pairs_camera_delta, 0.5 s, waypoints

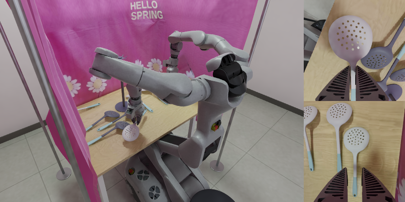R 146 -126 1576, -10 89 44, 72 -24 65, 43. L -103 142 1241, -3 69 72, -94 -28 22, 15. Camera 897, 0 -83 -57

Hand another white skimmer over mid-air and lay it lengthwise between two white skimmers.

R: position x=-68 y=+28 z=-96 rotation rx=+3.7 ry=-21.2 rz=-4.6 grip=+1 | L: position x=+23 y=-77 z=+63 rotation rx=+1.4 ry=+26.8 rz=+16.0 grip=-15
